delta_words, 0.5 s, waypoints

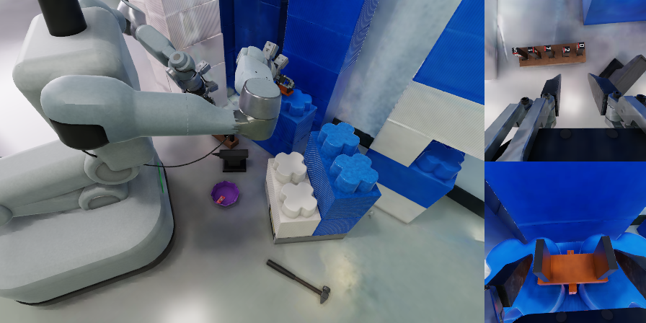R 190 623 933, 55 65 53, 71 -2 -71, 97. L -141 747 895, 27 93 25, 68 0 -73, 34. Camera 1022, 0 79 62, 100 0 0

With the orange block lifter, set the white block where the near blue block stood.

R left 40 up 47 near 39 tipaway 0 open 1 L right 0 tipaway 0 close 1
